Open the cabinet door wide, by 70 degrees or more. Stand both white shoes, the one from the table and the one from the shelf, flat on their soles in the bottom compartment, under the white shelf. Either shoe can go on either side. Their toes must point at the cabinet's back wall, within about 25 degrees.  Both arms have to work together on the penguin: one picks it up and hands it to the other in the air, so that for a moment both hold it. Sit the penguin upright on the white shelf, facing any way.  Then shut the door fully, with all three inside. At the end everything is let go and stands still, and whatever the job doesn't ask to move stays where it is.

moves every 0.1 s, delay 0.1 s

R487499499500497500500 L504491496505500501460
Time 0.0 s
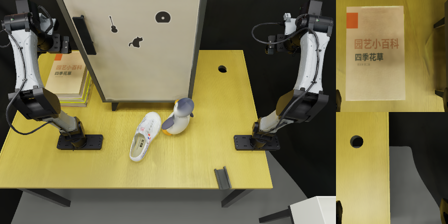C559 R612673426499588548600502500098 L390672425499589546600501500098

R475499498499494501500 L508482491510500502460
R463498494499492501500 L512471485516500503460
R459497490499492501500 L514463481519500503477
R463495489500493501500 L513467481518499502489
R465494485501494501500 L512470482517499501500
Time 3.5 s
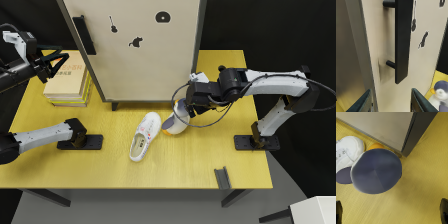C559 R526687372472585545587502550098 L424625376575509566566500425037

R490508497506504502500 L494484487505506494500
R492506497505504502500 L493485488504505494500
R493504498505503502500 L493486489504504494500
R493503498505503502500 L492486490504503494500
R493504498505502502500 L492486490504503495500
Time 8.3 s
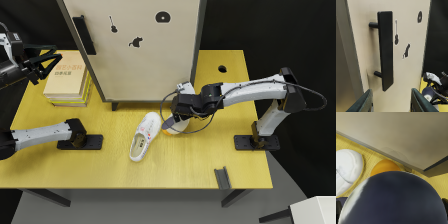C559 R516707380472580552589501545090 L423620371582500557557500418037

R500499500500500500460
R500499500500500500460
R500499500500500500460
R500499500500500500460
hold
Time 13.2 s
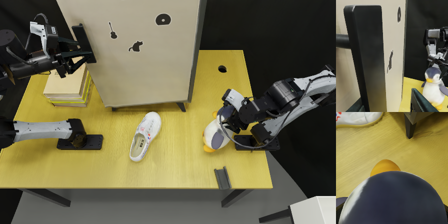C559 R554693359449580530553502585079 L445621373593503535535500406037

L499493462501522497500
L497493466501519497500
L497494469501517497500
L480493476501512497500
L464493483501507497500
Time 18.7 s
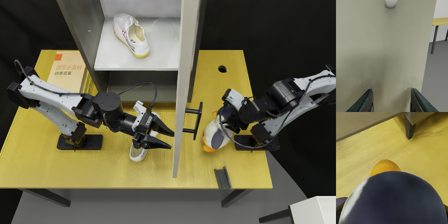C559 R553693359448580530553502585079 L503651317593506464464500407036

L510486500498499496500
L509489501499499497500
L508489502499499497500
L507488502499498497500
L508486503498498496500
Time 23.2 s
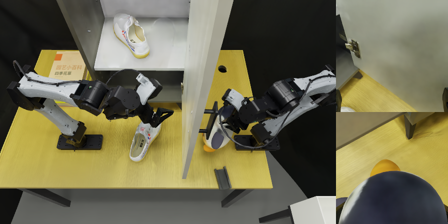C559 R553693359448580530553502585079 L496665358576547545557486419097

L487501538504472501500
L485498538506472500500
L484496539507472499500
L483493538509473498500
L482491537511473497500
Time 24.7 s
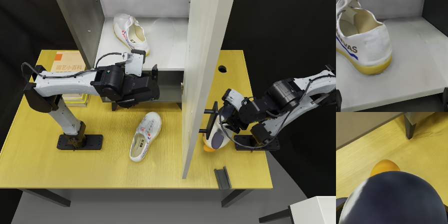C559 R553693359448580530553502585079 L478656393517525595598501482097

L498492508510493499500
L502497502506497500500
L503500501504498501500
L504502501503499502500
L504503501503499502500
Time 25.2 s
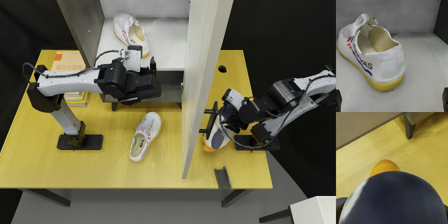C559 R553693359448580530553502585079 L476652396511516598599499489097

L503504501502499503500
L502505500501499503500
L502504500
hold
L499498500
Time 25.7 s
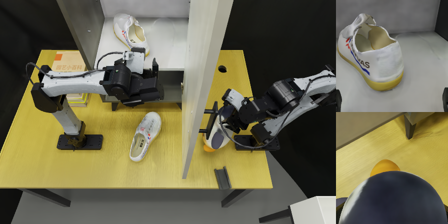C559 R553693359448580530553502585079 L477654397509515599600503491097

L499498500
L499498500
L499498500
L499498500
L499498500
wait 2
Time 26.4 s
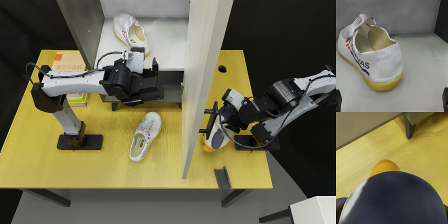C559 R553693359448580530553502585079 L477653397509515599600501491097

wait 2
L500504511500497500500
L501508521500494500500
L500513532500490503500
L498518537499489507500
L501520531499491508500
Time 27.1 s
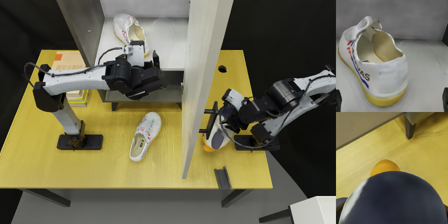C559 R553693359448580530553502585079 L477653405501514599600493500097

L499521531498492510500
L496520534498493510500
L495518528497495509500
L492518526496495513500
L492514525496496510500
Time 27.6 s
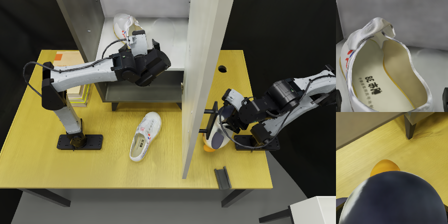C559 R553693359448580530553502585079 L474656419486513598599493515097

L492514526496495508500
L497516516495498509500
L503515507496501507500
L502515498496503505500
L497515493496502505500
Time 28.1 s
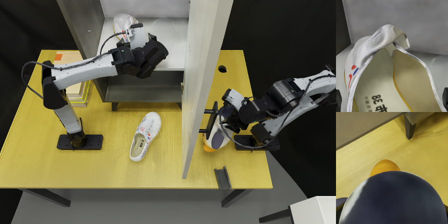C559 R553693359448580530553502585079 L471656426479512597598496521097

L494514491497502505500
L496509492
L495506492
L495505491
L494505490
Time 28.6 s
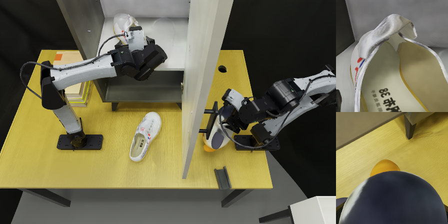C559 R553693359448580530553502585079 L468658425478514597598501522097

L493506490
L493506490
L494506490
L496505492
L498505494
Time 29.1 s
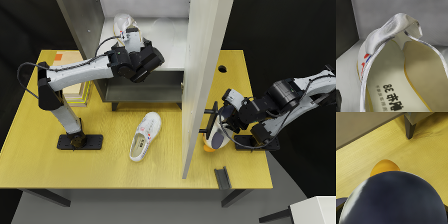C559 R553693359448580530553502585079 L466658423479514597598500521097

L499505495
L499505495
L499505496
L499505496
L500504497
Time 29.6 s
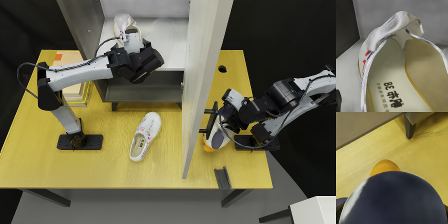C559 R553693359448580530553502585079 L465659422479514597598500521098

L500502498
hold
hold
hold
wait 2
L500500500499500500460
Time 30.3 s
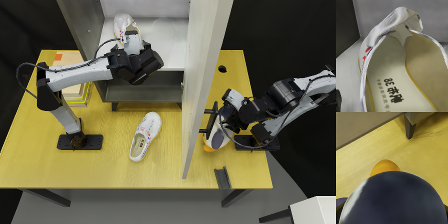C559 R553693359448580530553502585079 L465659421480514597598501520098

L500500500499500500460
L501499501500500499460
L501499501500500498460
L501499501500500499460
L501499501500500499460
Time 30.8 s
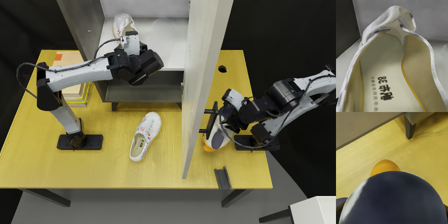C559 R553693359448580530553502585079 L465660421480514597598502520071

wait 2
L502489496
L504478491500501499490
L506475479502508496490
L508477468504514493490
L500483471504513498490
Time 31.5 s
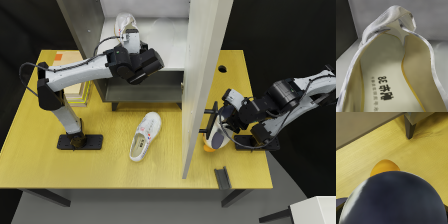C559 R553693359448580530553502585079 L468656417487518597599501513071

L491486469504514503490
L491491465504516506490
L493495458504520508490
L495495457504522507490
L494496459504522506490
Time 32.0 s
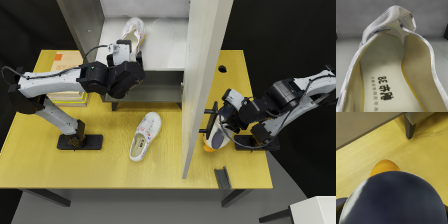C559 R553693359448580530553502585079 L468652401515516598599495486071

L494498460504522507490
L495501461503522506490
L495502461503522505490
L496503461503522504490
L495504461503522502490
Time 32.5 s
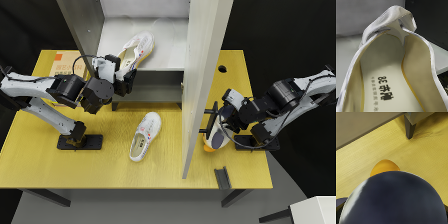C559 R553693359448580530553502585079 L465651382547514587588498453071

L495505462502522502490
L495505462502522502490
L495508462502522502490
L495513462503522502490
L495524467503519502490
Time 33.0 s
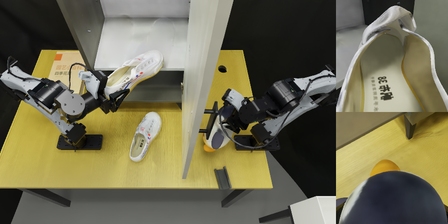C559 R553693359448580530553502585079 L462652365574514565566498425071

L496532472503516501490
L497532478503513500490
L498535488503507501490
L499539495504503502490
L499544498503501501490
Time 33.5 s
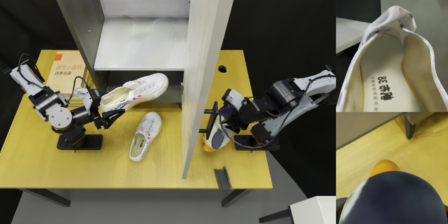C559 R553693359448580530553502585079 L460664356586513549550497413071

L499532499
L499532501
L499534503502499500490
L499543504503498501490
L499532504504498501490
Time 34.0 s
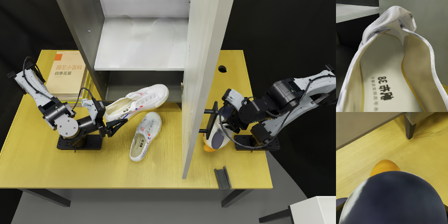C559 R553693359448580530553502585079 L460679355587512548548497413071

L498529512503493501490
L496529522503487500490
L496530525503485500490
L494524531503480499490
L493518536503477499490
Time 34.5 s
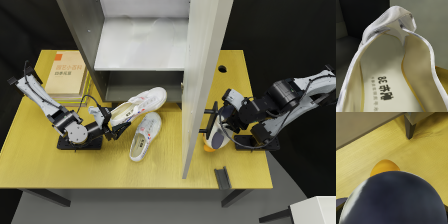C559 R553693359448580530553502585079 L460692360582511556557500418071

L491514542502473499490
L490510543502472499490
L489508545501472498490
L489506546501473497490
L490504532502481498490
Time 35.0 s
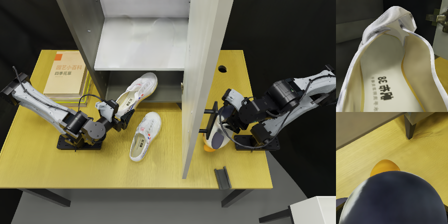C559 R553693359448580530553502585079 L459697376559510580581499441071

L490508531503483502490
L490510536502483504490
L490511536502484505490
L492513536500486506490
L494514537499488506490
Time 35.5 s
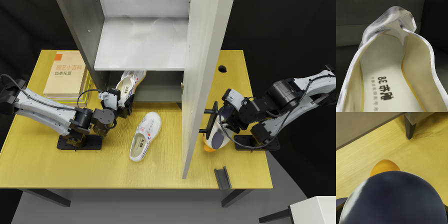C559 R553693359448580530553502585079 L457698391536508593593495464071

L495513535498490505490
L497513535498491506490
L498511535498491504490
L499509534498491504490
L502503521498495502490
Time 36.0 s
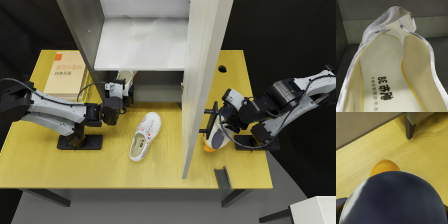C559 R553693359448580530553502585079 L454704407517513598599501483071

L504499518499496499490
L504497517500496497490
L502500519500495498490
L502500516500496499490
L503498514500497498490
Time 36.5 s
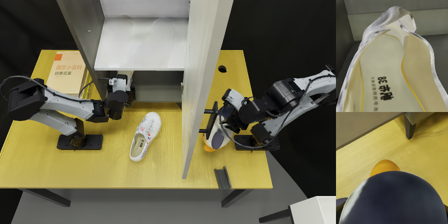C559 R553693359448580530553502585079 L453707414509515598599503490071

L503496511500497498490
L504497508501498497490
L504499505501499497490
L503502503
L501504502
